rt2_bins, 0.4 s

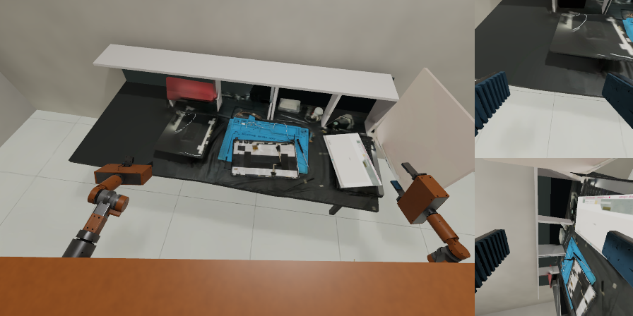R 496 -610 229, 98 6 -21, -20 -6 -98, 88. L 548 397 198, 77 1 -64, 0 -100 -3, 88. Base. Camera 62 3 956, 57 0 -82, 1 -100 1

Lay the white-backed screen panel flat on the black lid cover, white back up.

0 128 128 105 128 128 128 0 128 128 106 128 128 128 0 128 128 128
